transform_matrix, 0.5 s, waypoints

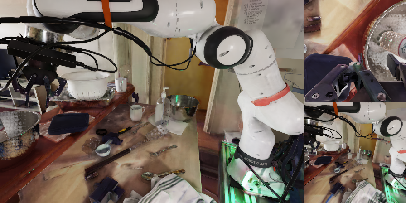R 698 378 328, 16 23 -96, 55 79 28, 45. Camera 208 626 522, 35 -86 -38, -92 -40 4
matrix: -0.819 0.550 0.160 0.698 0.573 0.786 0.233 0.378 0.002 0.283 -0.959 0.328; gripper: 0.045

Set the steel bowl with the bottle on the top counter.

matrix: -0.815 0.556 0.161 0.694 0.579 0.784 0.224 0.374 -0.002 0.276 -0.961 0.332
